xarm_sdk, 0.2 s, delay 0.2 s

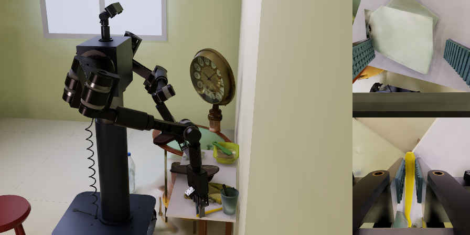R 479 -456 24, 9 9 -99, -56 83 2, 12. L 396 25 60, 46 16 -87, 21 -98 -7, 83. Camera 525 -1775 909, -10 93 -34, 99 11 0
right.set_servo_cartesian([479.1, -455.7, 24.4, 178.8, 7.2, -145.8])
right.set_gripper_position(121)
left.set_servo_cartesian([396.4, 24.6, 59.6, -175.7, -28.8, 10.1])
left.set_gripper_position(832)

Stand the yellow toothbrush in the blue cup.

right.set_servo_cartesian([475.9, -449.3, 43.4, 178.6, 7.3, -145.9])
right.set_gripper_position(0)
left.set_servo_cartesian([382.6, 20.3, 90.9, -176.3, -29.1, 10.0])
left.set_gripper_position(850)
